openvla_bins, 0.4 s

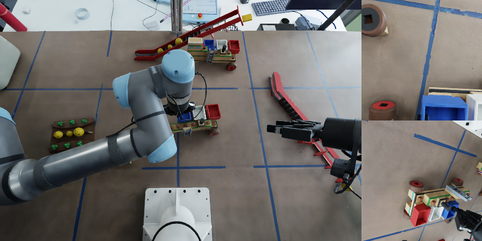R 286 17 464, -65 -10 75, -76 14 -63, 72. L -10 -25 635, -2 32 95, 99 -11 6, 5. Camera 699, 1 -32 -95

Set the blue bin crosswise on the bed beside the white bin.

128 128 128 128 128 128 208 128 128 129 128 128 127 0
